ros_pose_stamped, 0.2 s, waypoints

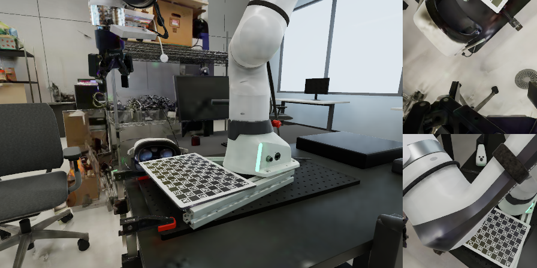R 344 -196 265, -3 -19 -98, 69 71 -15, 88. Camera 349 528 273, -36 -91 -21, -93 36 0
pose: {position: {x: 0.3441, y: -0.1963, z: 0.2651}, orientation: {x: 0.370, y: 0.924, z: -0.092, w: 0.023}}
gripper: {position: 0.0876}

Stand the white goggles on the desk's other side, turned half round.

pose: {position: {x: 0.3296, y: -0.2121, z: 0.2470}, orientation: {x: 0.572, y: 0.817, z: -0.074, w: -0.005}}
